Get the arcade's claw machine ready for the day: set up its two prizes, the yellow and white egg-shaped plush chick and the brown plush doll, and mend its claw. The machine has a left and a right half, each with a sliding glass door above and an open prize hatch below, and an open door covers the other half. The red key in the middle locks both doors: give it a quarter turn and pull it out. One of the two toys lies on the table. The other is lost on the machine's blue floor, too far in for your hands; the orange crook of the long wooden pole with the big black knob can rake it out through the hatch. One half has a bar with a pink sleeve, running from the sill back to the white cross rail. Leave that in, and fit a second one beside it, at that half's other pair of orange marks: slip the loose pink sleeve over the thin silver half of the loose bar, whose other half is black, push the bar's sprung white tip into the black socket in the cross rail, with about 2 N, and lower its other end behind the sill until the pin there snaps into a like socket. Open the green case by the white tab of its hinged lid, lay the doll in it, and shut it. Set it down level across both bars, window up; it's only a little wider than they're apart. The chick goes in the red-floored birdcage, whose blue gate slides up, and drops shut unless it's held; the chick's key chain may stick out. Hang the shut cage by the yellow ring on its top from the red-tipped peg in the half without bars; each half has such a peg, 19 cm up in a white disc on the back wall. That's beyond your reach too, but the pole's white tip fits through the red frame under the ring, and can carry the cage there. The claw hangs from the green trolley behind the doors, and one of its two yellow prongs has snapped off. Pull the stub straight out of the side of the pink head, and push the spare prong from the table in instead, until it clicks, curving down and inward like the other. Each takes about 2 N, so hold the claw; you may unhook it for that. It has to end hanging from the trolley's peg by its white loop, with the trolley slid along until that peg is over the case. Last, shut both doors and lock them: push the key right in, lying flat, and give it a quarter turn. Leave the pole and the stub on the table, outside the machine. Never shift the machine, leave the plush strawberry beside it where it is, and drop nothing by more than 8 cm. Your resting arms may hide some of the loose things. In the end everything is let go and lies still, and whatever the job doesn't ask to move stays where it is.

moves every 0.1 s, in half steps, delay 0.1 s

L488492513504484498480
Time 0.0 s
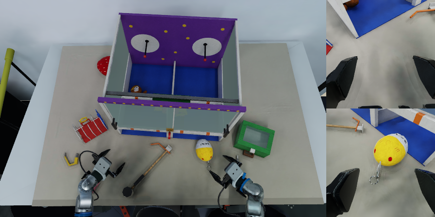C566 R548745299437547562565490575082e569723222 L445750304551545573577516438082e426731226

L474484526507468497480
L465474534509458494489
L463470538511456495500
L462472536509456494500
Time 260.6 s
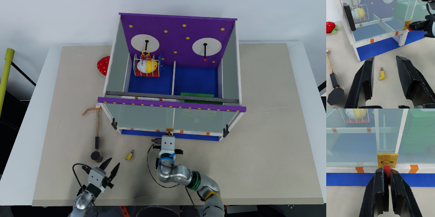C566 R502731327505542590600496497008e538729271 L450718293546528584587506450031e421718214

R505502504
R505502504
R503500502
R503500502
R505500504
R505500504
R503500502
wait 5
R503500502
R505500504
R505500504500502500528
R503500502500502500528
R503498502502502501521
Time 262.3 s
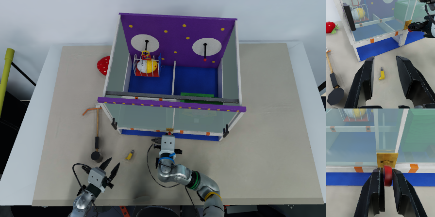C566 R502732327506543590600494496023e538729271 L450718293546528584587506450031e421718214

R500494500
R500494500
R500494500
R499494502
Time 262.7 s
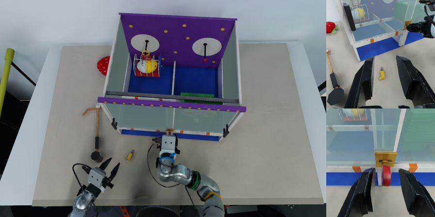C566 R503732327506544590600495496036e538729271 L450718293546528584587506450031e421718214

R500496500
R502496501
hold
hold
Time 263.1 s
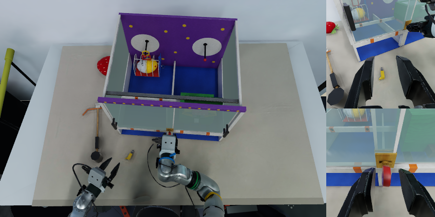C566 R502732327506543590600495496036e538729270 L450718293546528584587506450031e421718214

R499490484503486502500
R499482467505472504500
R498482459509460504500e549514469
R498484459514458505500e556514459
R504482464521460505500
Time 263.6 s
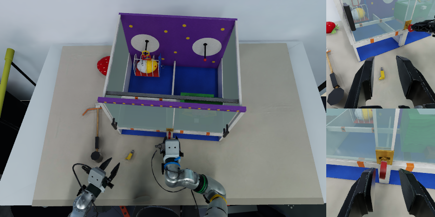C566 R503730323491540591599497511036e545730267 L450718293546528584587506450031e421718214

R508476469526460504500
R510482463527470507500
R509484460525480510500
R508488461522488511500
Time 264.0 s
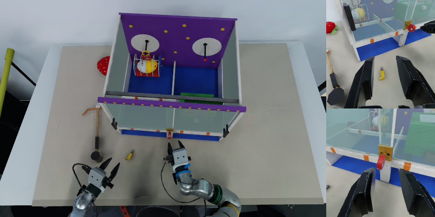C566 R505728317472527592595496530036e557731258 L450718293546528584587506450031e421718214

R504490478515492506500
R503492482514494505500
R504498481510494503500
R508502479509494504500
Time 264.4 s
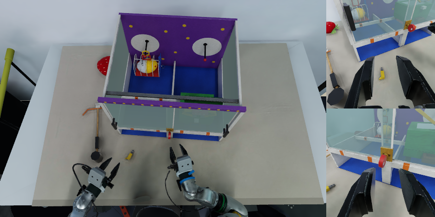C566 R507726313467517593594497534036e562731250 L450718293546528584587506450031e421718214

R504498481509494504500
R506500482509494504500
R506500482508494503500
R506502482508496503500e518486481
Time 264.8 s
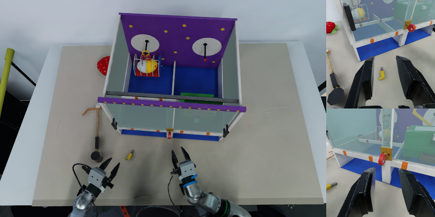C566 R508726310465511593593496536036e565730245 L450718293546528584587506450031e421718214

R501502488
R500506493
R500506497
R500506497
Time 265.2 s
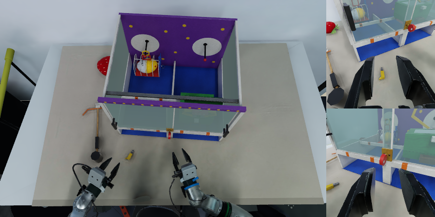C566 R508725308463507593593497537036e567728243 L450718293546528584587506450031e421718214

R500506497
R500506497
R501506498
R501504498
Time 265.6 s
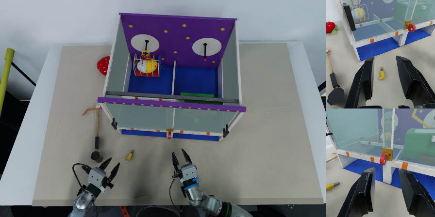C566 R508725308463507593593497538036e567728243 L450718293546528584587506450031e421718214

hold
hold
hold
hold
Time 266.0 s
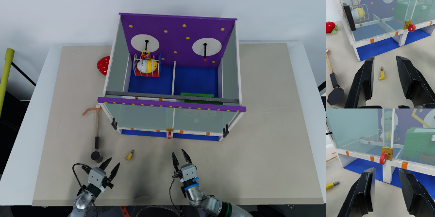C566 R508726308463508593593497537036e567728243 L450718293546528584587506450031e421718214

hold
hold
hold
hold
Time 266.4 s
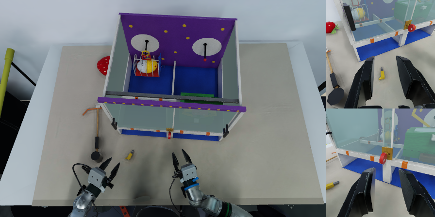C566 R508726308463508593593497537036e567728243 L450718293546528584587506450031e421718214

hold
hold
hold
hold
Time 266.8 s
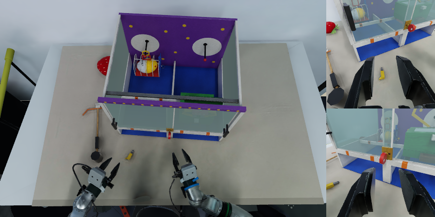C566 R508726308463508593593497537036e567728243 L450718293546528584587506450031e421718214

done
